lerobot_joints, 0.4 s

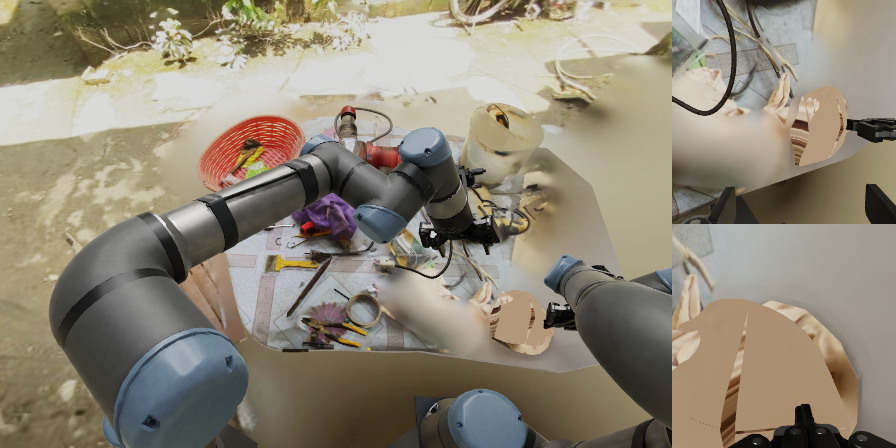R joints -128 -96 -133 -52 110 -28, 253 -560 41, 8 37 -93, -19 -90 -38, 0. L joints -132 -105 -91 -59 66 -34, 319 -307 265, -10 -46 -88, -18 -87 47, 87. Camera -105 -34 973, 57 0 -82, 3 -100 1
{"right_j1.pos": -128.3, "right_j2.pos": -95.5, "right_j3.pos": -132.6, "right_j4.pos": -52.1, "right_j5.pos": 109.8, "right_j6.pos": -28.4, "right_grip.pos": 0, "left_j1.pos": -132.1, "left_j2.pos": -105.0, "left_j3.pos": -91.3, "left_j4.pos": -58.8, "left_j5.pos": 66.1, "left_j6.pos": -33.8, "left_grip.pos": 100}

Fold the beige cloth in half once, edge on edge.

{"right_j1.pos": -133.0, "right_j2.pos": -92.2, "right_j3.pos": -123.5, "right_j4.pos": -69.0, "right_j5.pos": 112.5, "right_j6.pos": -34.3, "right_grip.pos": 46, "left_j1.pos": -132.1, "left_j2.pos": -105.0, "left_j3.pos": -91.3, "left_j4.pos": -58.8, "left_j5.pos": 66.1, "left_j6.pos": -33.8, "left_grip.pos": 100}
